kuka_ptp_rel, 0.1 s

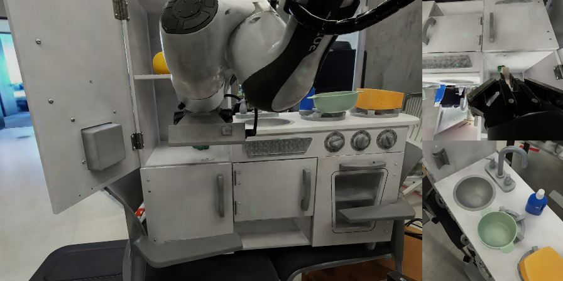R joints 48 48 -33 -94 -67 164 111, 767 241 96, 76 -25 -59, 31 95 -1, 16. Camera 211 407 215, 92 -30 -24, -32 -95 -5

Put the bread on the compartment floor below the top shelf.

PTP_REL {A1 -1.48, A2 1.74, A3 0.82, A4 2.42, A5 0.78, A6 -0.11, A7 -1.04}
GRIP(0.0)
